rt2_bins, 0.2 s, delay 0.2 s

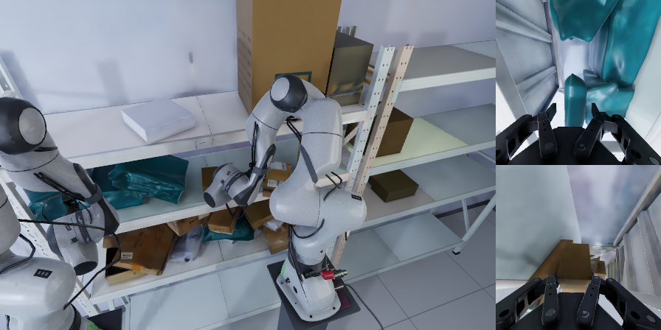R 495 -395 98, 54 -82 -20, 17 -13 98, 57. L 467 379 187, 97 24 0, 0 1 -100, 77. Camera -445 -17 907, 76 -25 -61, -31 -95 0

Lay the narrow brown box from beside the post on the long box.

0 128 128 128 128 128 128 201 128 128 128 128 128 128 35
